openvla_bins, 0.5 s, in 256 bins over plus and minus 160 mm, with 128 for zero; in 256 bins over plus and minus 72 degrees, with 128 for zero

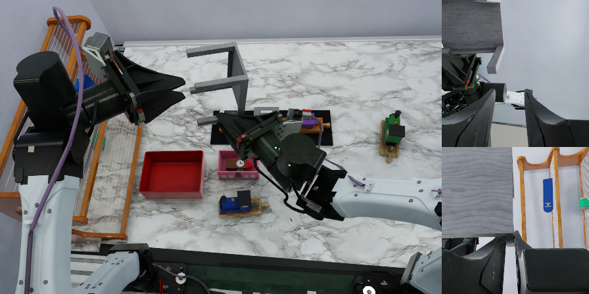R 4 -57 712, -55 -72 41, -2 51 86, 12. L -73 -96 582, 84 -45 31, 6 -48 -88, 34. Camera 865, -12 -50 -86

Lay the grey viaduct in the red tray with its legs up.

128 128 128 128 128 128 0 128 128 129 127 128 128 100
